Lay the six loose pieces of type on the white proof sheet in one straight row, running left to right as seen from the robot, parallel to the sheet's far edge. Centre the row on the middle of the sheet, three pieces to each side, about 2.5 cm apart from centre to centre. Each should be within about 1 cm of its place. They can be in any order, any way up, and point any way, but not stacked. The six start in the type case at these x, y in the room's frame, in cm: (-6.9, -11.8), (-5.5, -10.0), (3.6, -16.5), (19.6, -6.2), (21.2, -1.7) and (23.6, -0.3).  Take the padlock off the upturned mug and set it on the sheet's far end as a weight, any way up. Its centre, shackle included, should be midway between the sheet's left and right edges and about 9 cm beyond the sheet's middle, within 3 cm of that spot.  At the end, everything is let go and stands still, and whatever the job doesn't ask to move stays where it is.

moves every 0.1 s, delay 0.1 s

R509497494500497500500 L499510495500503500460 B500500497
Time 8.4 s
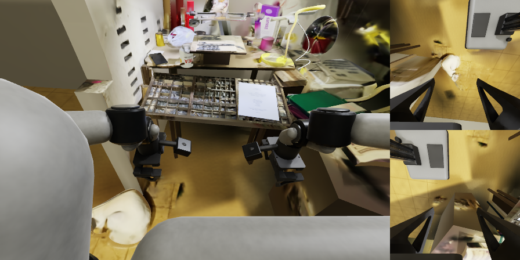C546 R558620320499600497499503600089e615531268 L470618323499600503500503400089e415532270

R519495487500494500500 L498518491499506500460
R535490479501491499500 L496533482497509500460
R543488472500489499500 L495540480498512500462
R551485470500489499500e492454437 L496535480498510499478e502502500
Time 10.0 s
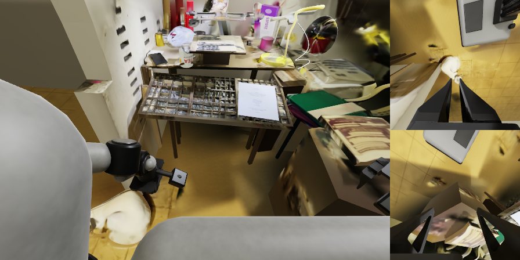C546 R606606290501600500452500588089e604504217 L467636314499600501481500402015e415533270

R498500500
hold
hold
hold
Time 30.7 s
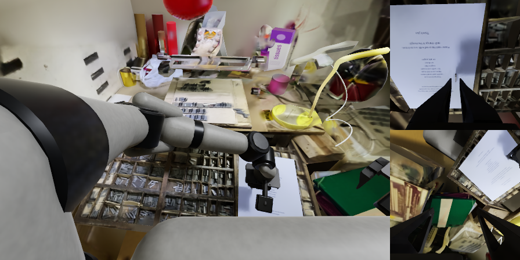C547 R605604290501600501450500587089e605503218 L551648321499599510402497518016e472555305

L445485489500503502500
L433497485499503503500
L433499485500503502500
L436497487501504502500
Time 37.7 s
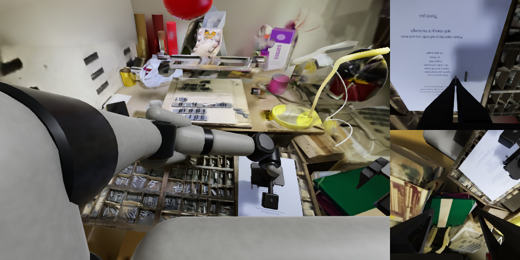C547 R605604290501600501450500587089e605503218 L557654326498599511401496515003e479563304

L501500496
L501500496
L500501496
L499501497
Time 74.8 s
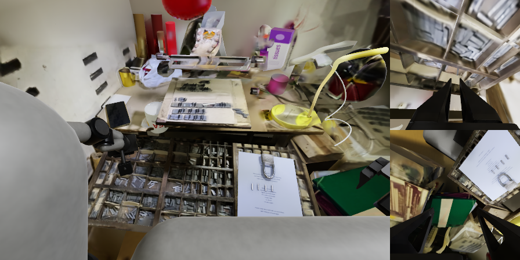C547 R605604290501600501450500587089e605503218 L430648358489592538405502470016e422541280

hold
L498507501
L496514502
L496516502
L498514502
L500507503
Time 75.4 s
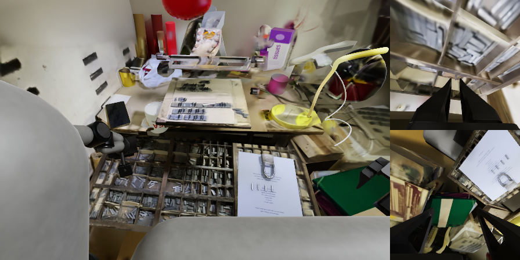C547 R605604290501600501450500587089e605503218 L429652359489592538405502470016e423544281

L500502501
L499501499
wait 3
L497500499
L496500499
L497503500
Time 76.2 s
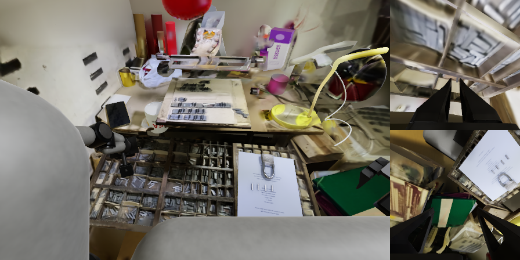C547 R605604290501600501450500587089e605503218 L429653360490592538405502470016e423545282

L497506501
L499506501500500500493
L501504501500500500493
L500501501500500500487
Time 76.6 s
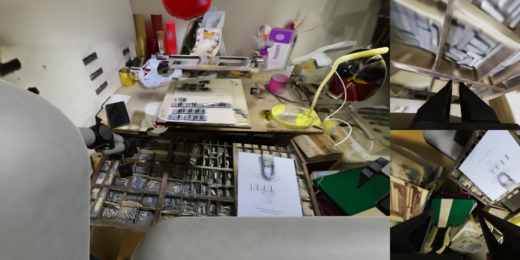C547 R605604290501600501450500587089e605503218 L428655360490592538405502470011e424546282

L500500501500500500492
hold
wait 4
L501493497
L502485494
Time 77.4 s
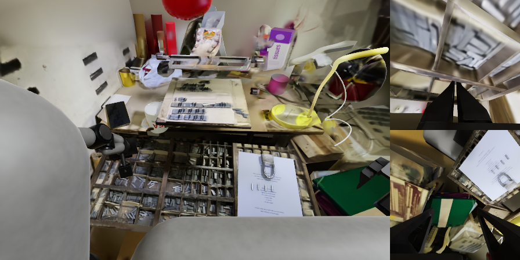C547 R605604290501600501450500587089e605503218 L428655360490592538405502470003e424545282

L502475489
L498466488
L511465485501500501498
L525468482501501502498
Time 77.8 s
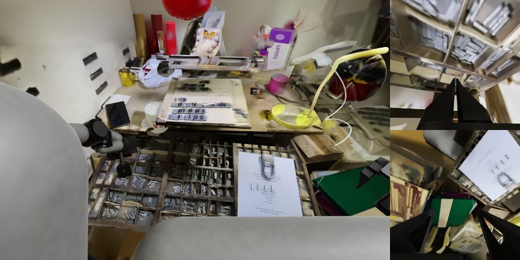C547 R605604290501600501450500587089e605503218 L431646355491592538404502472003e421539278

L545483482500503501498
L555494485499504501498
L562500484499505500498
L567501483499506500498
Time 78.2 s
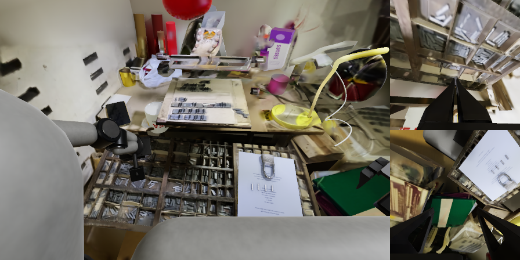C547 R605604290501600501450500587089e605503218 L450640348491592538403500477003e420534276

L564501484499505501498
L564500484499505501498
L565501483499505500498
L566503481498506500498
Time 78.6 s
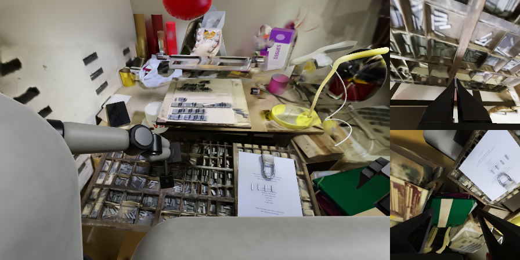C547 R605604290501600501450500587089e605503218 L476640343492592538401498485003e425538282

L566504480498506500498
L566504478498506500498
L566504478498506500498
L566504479498506500498
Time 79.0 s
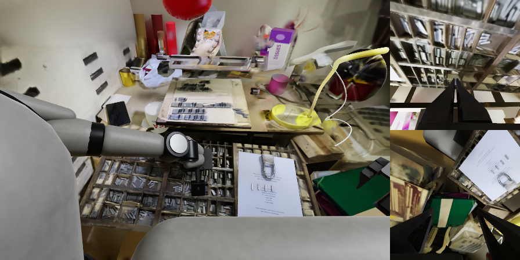C547 R605604290501600501450500587089e605503218 L502641337495593537400497493003e434546291

L566504479498506500498
L564503481499505501498
L565502481499505501498
L567502481499506500498
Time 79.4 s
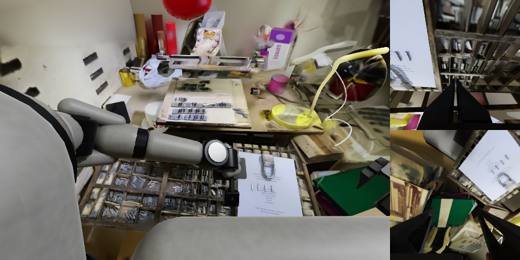C547 R605604290501600501450500587089e605503218 L528643330497593536400496501003e448556298

L566502481499506500498
L566501482500506500498
L567500482500506500498
L567500481499507500498
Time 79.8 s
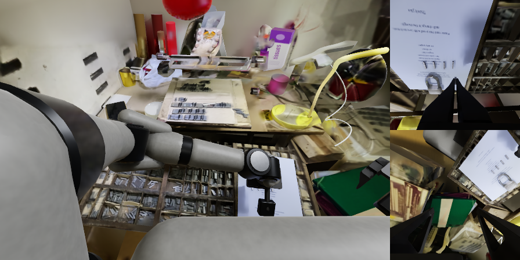C547 R605604290501600501450500587089e605503218 L554644324499594535401495509003e469564302

L558509486499506500498e555508495
L549517492499504500498e551507491
L526523497
L510523499
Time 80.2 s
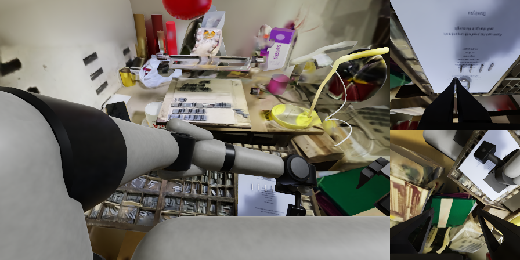C547 R605604290501600501450500587089e605503218 L575649322500594535401495515003e488568301

L501514501
L499506499
L500501497
L500501497
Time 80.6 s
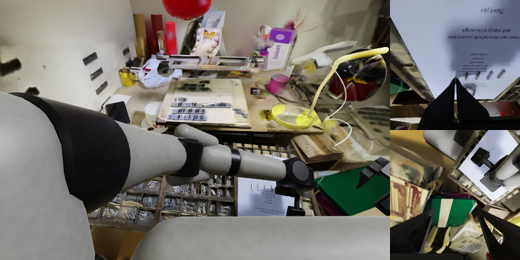C547 R605604290501600501450500587089e605503218 L576653323500594534401495515003e492570299

L499502498
L499501498
hold
hold
hold
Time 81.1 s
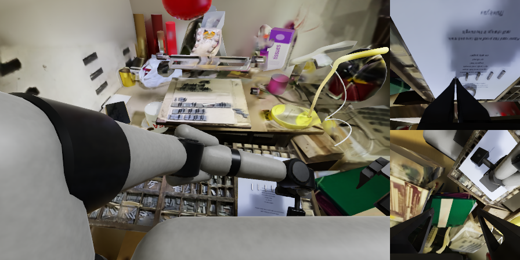C547 R605604290501600501450500587089e605503218 L576654322500594534401495515003e492570299

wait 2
L499502500500500500514
L500504500500500500513
L500503500500500500510
L500502500
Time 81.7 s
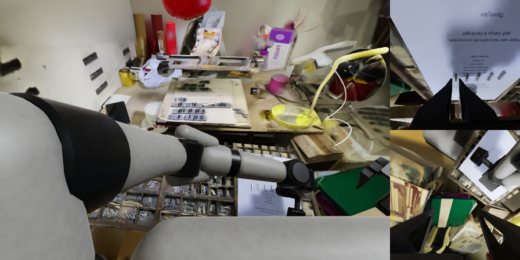C547 R605604290501600501450500587089e605503218 L576654322500594534401495516014e492570299

L500494498
L500488496
L493476493500497499500
L483468494500493499500
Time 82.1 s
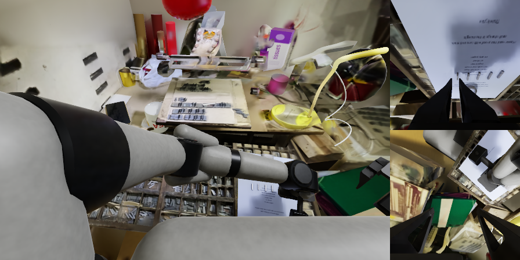C547 R605604290501600501450500587089e605503218 L577651319502594534402496517014e489570299

L459478504499484496500
L440490515499476494500
L425502520498473495500e439491501
L425503521498472495500e441488497
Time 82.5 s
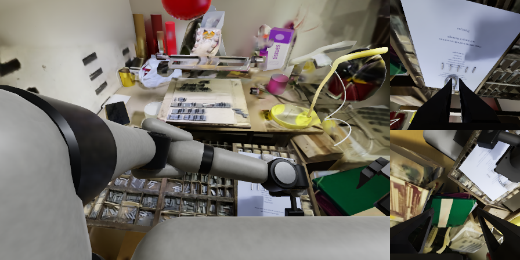C547 R605604290501600501450500587089e605503218 L561642319502594533400504494014e473568301

L429501517499473494500
L430501515499474494500
L428502515499474495500
L429501516499473494500
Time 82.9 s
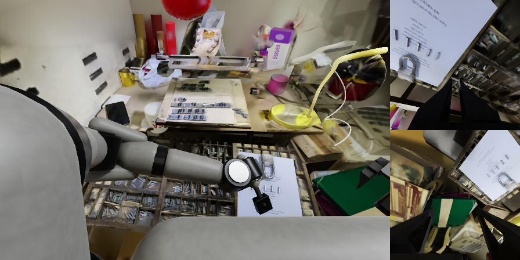C547 R605604290501600501450500587089e605503218 L534642325498595532410512459014e451564297

L430500516498472493500
L430501514498472494500
L429502513499473494500
L430502513499473494500
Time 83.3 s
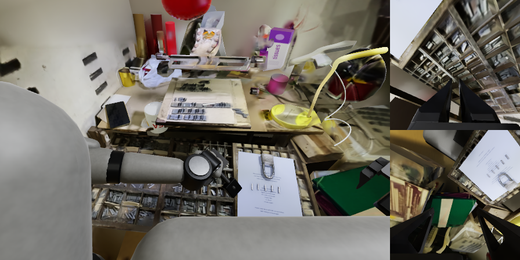C547 R605604290501600501450500587089e605503218 L507641330496595530433520429014e433560287

L429502512499472495500
L430502511499472495500
L431502512499472494500
L430502514499472494500
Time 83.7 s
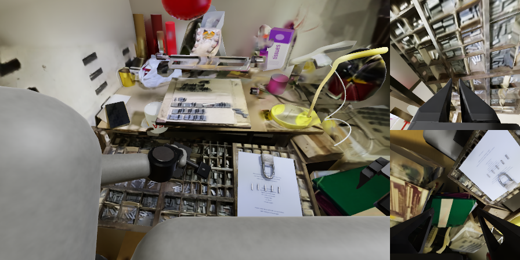C547 R605604290501600501450500587089e605503218 L480640336494596528466525409014e421556275

L434503521499472495500
L438503527499472495500
L453510533500476496500
L463518534499480497500
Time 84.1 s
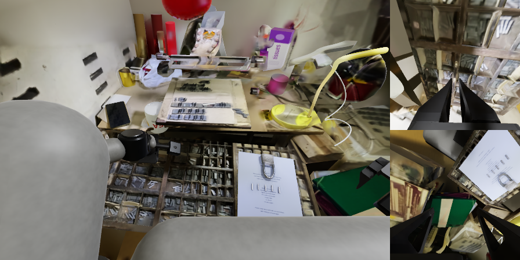C547 R605604290501600501450500587089e605503218 L455640347492596526504527404014e416556270

L485525521499489497500
L498524510499496498500
L504516502e506507505
L500506501
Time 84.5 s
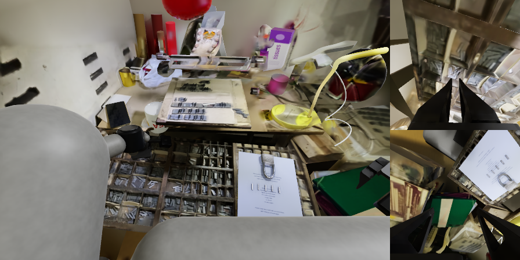C547 R605604290501600501450500587089e605503218 L448649354491597524518525405014e419562273

L499499502
L498497504
L498498502
L498499502
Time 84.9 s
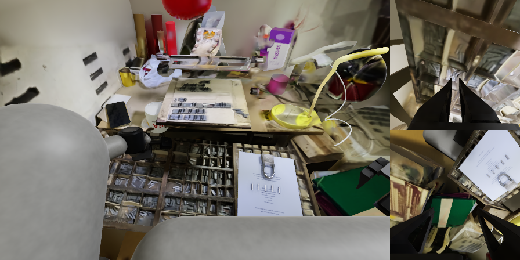C547 R605604290501600501450500587089e605503218 L448650354491597524518525405014e419562273

L499499502
hold
hold
hold
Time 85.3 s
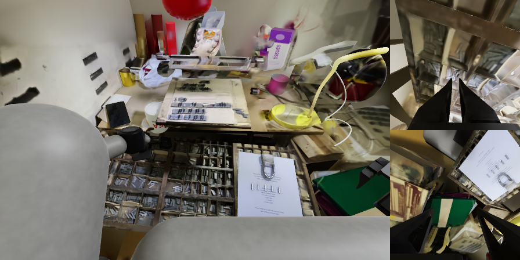C547 R605604290501600501450500587089e605503218 L448650354491597523518525405014e419563273

L499505503
L498510505
L498512505
L500511504
L500508501
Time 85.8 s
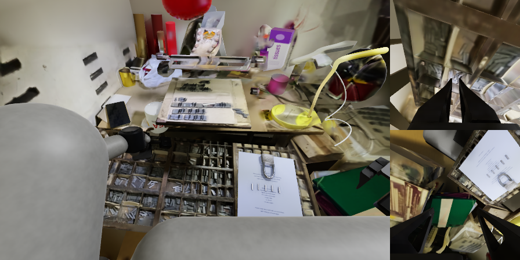C547 R605604290501600501450500587089e605503218 L447652356491597524519525405014e420564274

L500504499
hold
hold
hold
hold
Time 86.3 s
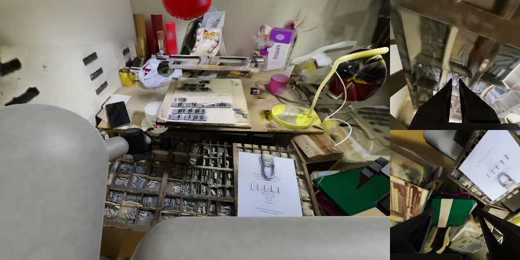C547 R605604290501600501450500587089e605503218 L448654356491597523519525405014e421565274

hold
hold
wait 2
L499504501
L499508501
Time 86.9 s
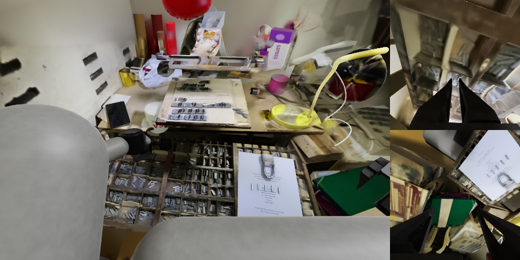C547 R605604290501600501450500587089e605503218 L447654356491597524519525405014e421565274

L500508501500500500496
L501506500
L501502500500500500487
L500501500500500500490
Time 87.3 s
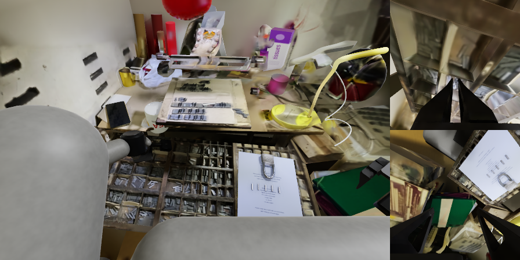C547 R605604290501600501450500587089e605503218 L447656356491597524519525405007e422567274

hold
hold
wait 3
L501492498
L502484496
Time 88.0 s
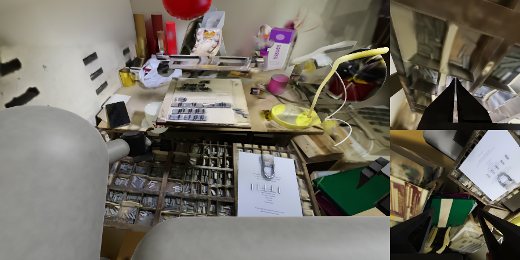C547 R605604290501600501450500587089e605503218 L447656356491597524518525405003e421566274

L502473492
L501467489
L510466479499505501498
L518469468498511503498
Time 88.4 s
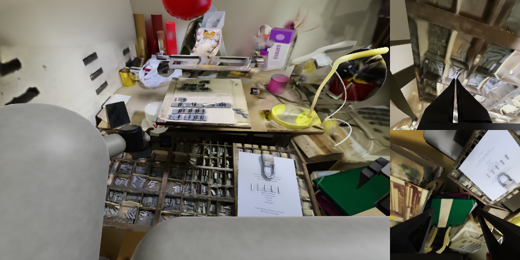C547 R605604290501600501450500587089e605503218 L449646354491596526517527405003e418560273

L535485460496518504498
L543495463497523506498
L556499471497525506498
L565498480497526505498
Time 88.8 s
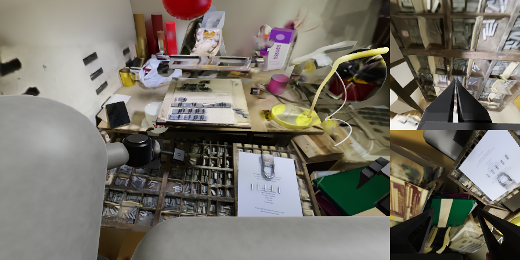C547 R605604290501600501450500587089e605503218 L464642338491597522489521403003e417554272

L569496490499526504498
L568497491499526504498
L567499490498526504498
L569499490498526504498
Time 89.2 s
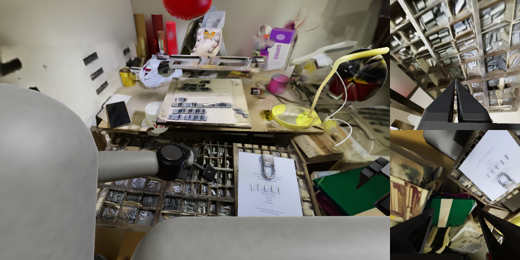C547 R605604290501600501450500587089e605503218 L491642332494597522453516413003e426557281

L568499490498525504498
L569499488498526504498
L568499488499526505498
L568500488499526505498e550503526
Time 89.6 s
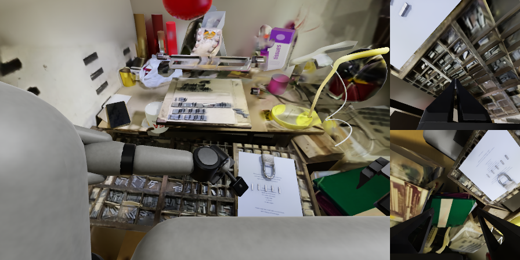C547 R605604290501600501450500587089e605503218 L519643328496598521424510436003e442562293

L568500487498526504498
L568499487498526504498
L568500485498526504498
L568500484498525504498
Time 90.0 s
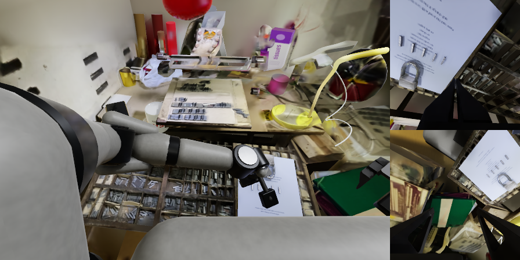C547 R605604290501600501450500587089e605503218 L546644325497598521405504469003e462564301

L568500483498525504498
L570500482498525504498
L561508486498522503498
L553516490498518501498
